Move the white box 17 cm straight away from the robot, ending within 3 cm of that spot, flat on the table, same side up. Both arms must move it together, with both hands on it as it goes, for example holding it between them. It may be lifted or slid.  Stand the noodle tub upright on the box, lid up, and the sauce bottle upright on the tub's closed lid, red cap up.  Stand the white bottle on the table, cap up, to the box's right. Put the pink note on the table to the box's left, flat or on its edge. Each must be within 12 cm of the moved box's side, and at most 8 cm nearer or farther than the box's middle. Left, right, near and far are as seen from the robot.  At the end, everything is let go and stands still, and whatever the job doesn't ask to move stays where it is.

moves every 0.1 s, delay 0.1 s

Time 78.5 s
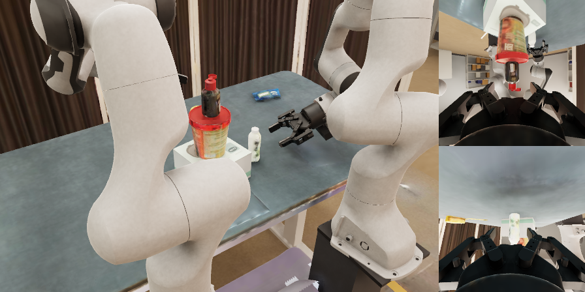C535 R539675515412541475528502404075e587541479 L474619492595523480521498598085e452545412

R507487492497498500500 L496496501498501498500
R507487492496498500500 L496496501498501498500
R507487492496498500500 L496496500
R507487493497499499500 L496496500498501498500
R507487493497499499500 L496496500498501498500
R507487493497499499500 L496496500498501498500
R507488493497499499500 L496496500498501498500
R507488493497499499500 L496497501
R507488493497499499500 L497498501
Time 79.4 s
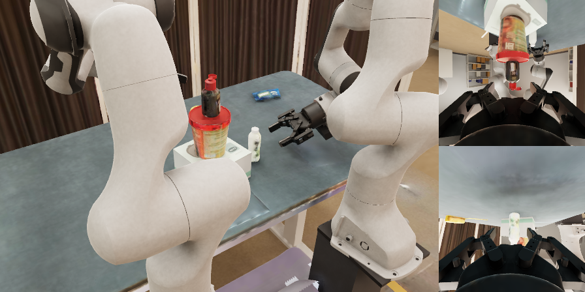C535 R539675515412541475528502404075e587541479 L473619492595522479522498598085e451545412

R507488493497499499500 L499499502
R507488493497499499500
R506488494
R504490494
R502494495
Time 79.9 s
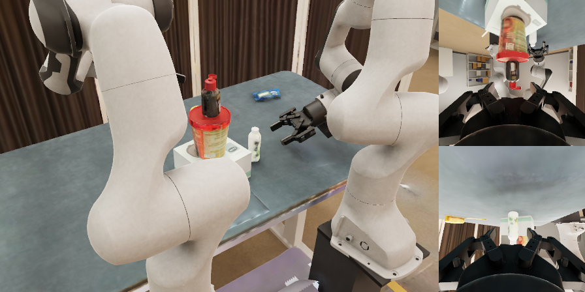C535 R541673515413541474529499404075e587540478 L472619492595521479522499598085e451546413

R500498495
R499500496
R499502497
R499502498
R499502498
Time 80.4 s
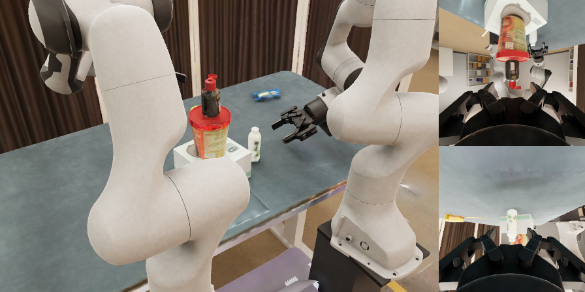C535 R541671514413541474528499404075e588539476 L472618492595521478522499598085e451546413

R499502498
R499502498
R499502498
R499502499
R499502499
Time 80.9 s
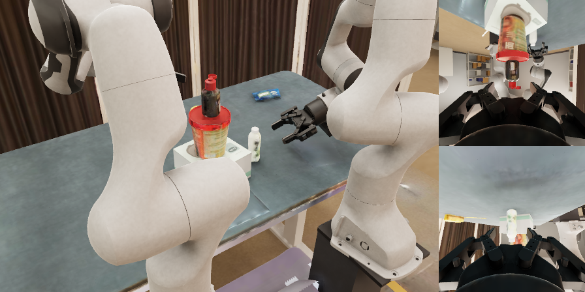C535 R541671514413541474528499404075e588539476 L472618492595521478522499598085e450546413

hold
hold
hold
hold
hold
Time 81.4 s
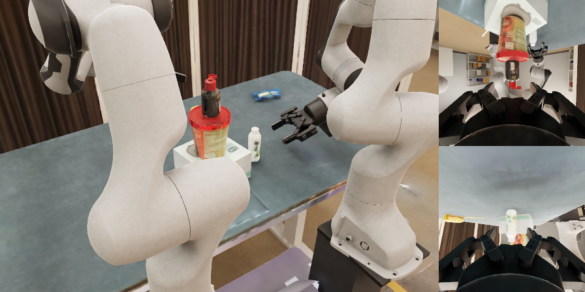C535 R541671514413541474528499404075e588539476 L472618492595521478522499598085e450546413

hold
hold
hold
hold
hold
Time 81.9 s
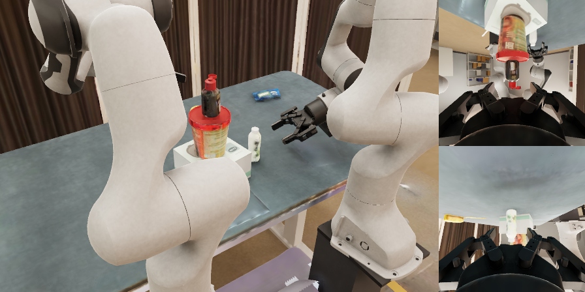C535 R541671514413541474528499404075e588539476 L472618492595521478522499598085e450546413

done
